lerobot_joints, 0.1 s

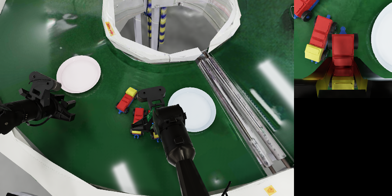R joints 28 111 -87 3 54 -1, 387 -74 84, 25 17 -95, 48 -88 -3, 31. L joints -12 80 -52 -5 28 6, 369 218 131, 63 -13 -77, 21 98 0, 37. Camera 168 -115 748, 41 13 -90, 27 -96 -1
{"right_j1.pos": 28.4, "right_j2.pos": 110.8, "right_j3.pos": -86.7, "right_j4.pos": 3.4, "right_j5.pos": 54.2, "right_j6.pos": -0.7, "right_grip.pos": 36, "left_j1.pos": -12.2, "left_j2.pos": 80.4, "left_j3.pos": -52.3, "left_j4.pos": -5.0, "left_j5.pos": 28.2, "left_j6.pos": 6.1, "left_grip.pos": 43}

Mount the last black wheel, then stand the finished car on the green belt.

{"right_j1.pos": 28.5, "right_j2.pos": 112.0, "right_j3.pos": -84.4, "right_j4.pos": 1.4, "right_j5.pos": 53.2, "right_j6.pos": 0.5, "right_grip.pos": 0, "left_j1.pos": -12.2, "left_j2.pos": 80.4, "left_j3.pos": -52.4, "left_j4.pos": -5.0, "left_j5.pos": 28.2, "left_j6.pos": 6.1, "left_grip.pos": 44}
